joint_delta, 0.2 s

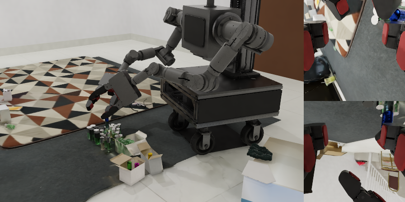R joints 110 -64 61 79 72 -35 -55, 596 -238 191, 61 62 -49, -75 66 -10, 106. L joints -113 -114 157 -60 15 44 56, 601 -189 230, 57 -56 -61, -38 48 -79, 106. Camera 941 1679 947, -32 -88 -34, -94 34 0

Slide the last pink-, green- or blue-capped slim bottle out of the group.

R505492498493499504499500 L496512493493483488506499
